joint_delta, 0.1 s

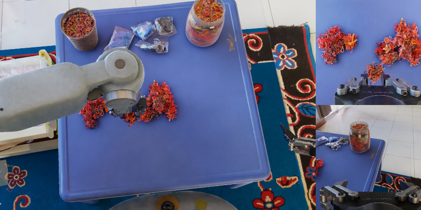R joints -110 77 72 135 18 -33 -39, 302 -334 191, 78 22 -58, 26 -97 -1, 104. L joints -16 -55 65 -107 -159 15 -80, 369 73 97, 0 0 -100, -1 -100 0, 26. Camera 117 26 994, 29 -3 -96, -11 -99 0

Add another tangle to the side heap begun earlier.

L510531506506515509520494
